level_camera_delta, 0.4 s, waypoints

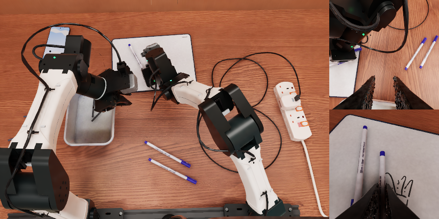R -51 888 502, -33 66 67, 90 1 43, 8. L -105 727 309, 64 77 5, 10 -2 -99, 23. Camera 905, 0 93 35, 100 0 0

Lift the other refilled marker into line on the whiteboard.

R499474506501501499494 L500500500500500500501
